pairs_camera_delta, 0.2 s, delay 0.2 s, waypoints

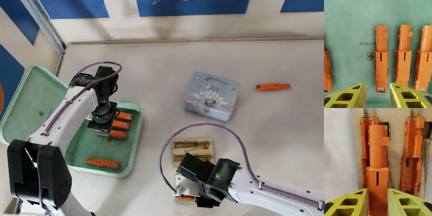R 124 258 766, -6 45 89, 6 -89 45, 18. L -189 61 849, -9 45 89, 19 -87 46, 24. Camera 856, -10 -45 -89

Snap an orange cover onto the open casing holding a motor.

R: position x=-5 y=-1 z=-6 rotation rx=+0.2 ry=-1.9 rz=+1.1 grip=-15 | L: rotation rx=+0.8 ry=+0.3 rz=+0.3 grip=-1
